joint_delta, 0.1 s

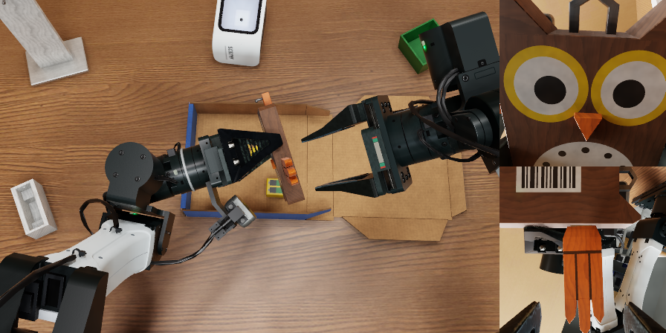R joints 18 83 84 -67 -61 94, 239 -20 319, -9 89 -45, -91 -25 -33, 53. L joints -13 90 27 71 62 101, 295 32 233, 25 -96 7, 28 1 -96, 77. Camera 35 39 905, 32 3 -95, -1 -100 -4

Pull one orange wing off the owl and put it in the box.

R503498498500500503501 L500500500500500500479
